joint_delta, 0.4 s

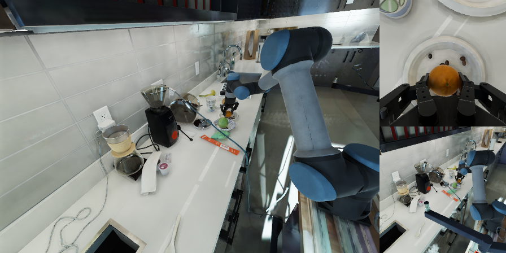R joints -231 -50 89 -138 -90 -1, 554 -477 31, 11 -13 -99, -77 -64 0, 45. Camera 288 525 591, 44 -72 -54, -88 -47 -8

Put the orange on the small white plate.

R500500500500500500521
